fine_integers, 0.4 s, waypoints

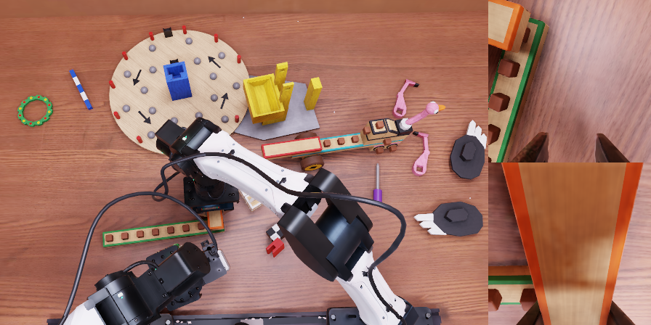R 234 69 53, -26 -2 -96, 10 -100 -1, 31. L 125 115 72, 35 -25 -90, -89 -40 -23, 27. Camera 48 24 895, 32 -2 -95, -3 -100 1
23415,6878,5339,31025,1511,-4159,3095,12459,11466,7200,25288,-17097,6884,2710

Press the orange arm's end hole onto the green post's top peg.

23488,6744,4942,30886,1090,-3864,0,12459,11466,7200,25286,-17081,6914,2711
